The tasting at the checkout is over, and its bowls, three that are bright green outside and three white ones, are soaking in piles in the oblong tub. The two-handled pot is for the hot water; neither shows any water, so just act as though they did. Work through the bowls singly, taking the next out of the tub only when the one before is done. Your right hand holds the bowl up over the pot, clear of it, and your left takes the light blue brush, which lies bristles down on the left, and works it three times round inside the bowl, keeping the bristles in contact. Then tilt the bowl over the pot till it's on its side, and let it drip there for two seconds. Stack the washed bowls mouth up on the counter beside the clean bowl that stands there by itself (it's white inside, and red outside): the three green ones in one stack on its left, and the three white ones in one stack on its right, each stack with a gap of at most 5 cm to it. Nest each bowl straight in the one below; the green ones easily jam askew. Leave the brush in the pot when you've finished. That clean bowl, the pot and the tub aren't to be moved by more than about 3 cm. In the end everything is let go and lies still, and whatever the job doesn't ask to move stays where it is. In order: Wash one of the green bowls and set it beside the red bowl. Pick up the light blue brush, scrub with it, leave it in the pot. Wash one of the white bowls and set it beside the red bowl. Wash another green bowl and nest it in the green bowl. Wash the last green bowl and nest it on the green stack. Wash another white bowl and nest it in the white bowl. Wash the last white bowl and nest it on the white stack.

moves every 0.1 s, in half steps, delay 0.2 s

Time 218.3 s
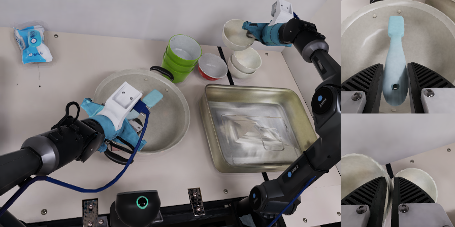C554 R620642432505572570598509484009 L522658346543565562582500443031

R563522487487528514492
R558520486488526512492
R558520486488524512492
R549518487488520510492
R541520489491516506492
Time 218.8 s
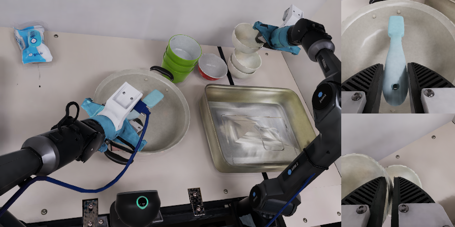C554 R631646431511576564592516465009 L522658346543565562582500443031

R530522489493514507492
R526524491493512505492
R526524491493510505492
R526524491493510505492
R525524488493510503492
